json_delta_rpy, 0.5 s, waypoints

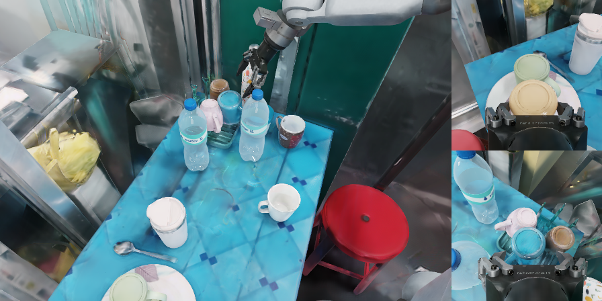R 679 -305 209, 37 31 -88, 81 -57 14, 90. L 380 285 98, 70 -8 -71, -13 -99 -2, 79. Camera 209 239 780, 44 -45 -78, -71 -70 0

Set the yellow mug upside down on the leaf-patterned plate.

{"right": {"position": {"x": 19.4, "y": 22.0, "z": -57.3}, "rotation": {"roll": 0.1, "pitch": 0.9, "yaw": 0.7}, "grip": 0.88}, "left": {"position": {"x": 7.1, "y": -4.9, "z": -29.5}, "rotation": {"roll": -0.1, "pitch": 0.0, "yaw": -0.4}, "grip": 0.37}}
